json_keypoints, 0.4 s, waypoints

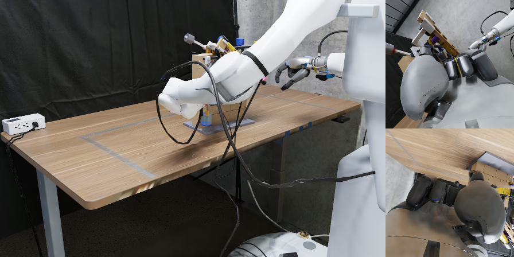R 369 -178 159, 43 -1 -90, -81 43 -39, 38, tips -83 -140 224, -80 -186 225, -38 -138 130, -17 -140 127, 0 -149 119. L 445 106 265, 7 -53 85, -12 -85 -52, 22, tips -54 154 218, -54 185 219, -22 149 125, -2 151 121, 15 158 110. Camera -520 1135 496, 69 -64 -32, -68 -73 0
{"right": {"points": [317.6, -176.7, 267.2, 392.5, -190.7, 170.1, 345.6, -165.7, 147.5], "thumb": [-83.0, -139.5, 224.0], "index": [-79.6, -185.6, 224.9], "middle": [-38.4, -137.5, 129.9], "ring": [-16.9, -139.7, 127.3], "little": [0.0, -149.0, 118.5]}, "left": {"points": [437.3, 169.1, 163.7, 442.8, 87.8, 254.3, 447.9, 123.5, 276.2], "thumb": [-54.3, 154.0, 217.8], "index": [-54.1, 184.6, 218.7], "middle": [-22.2, 148.7, 125.2], "ring": [-1.8, 150.8, 121.5], "little": [14.9, 158.3, 110.5]}}

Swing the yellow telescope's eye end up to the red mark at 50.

{"right": {"points": [317.6, -176.8, 267.1, 393.3, -191.3, 170.4, 344.7, -165.2, 147.0], "thumb": [-82.6, -140.4, 223.8], "index": [-79.5, -185.3, 224.9]}, "left": {"points": [425.1, 191.1, 170.3, 423.6, 106.5, 258.3, 413.5, 143.1, 281.9], "thumb": [-54.1, 154.3, 217.7], "index": [-53.9, 184.2, 218.6], "little": [14.9, 158.4, 110.4]}}
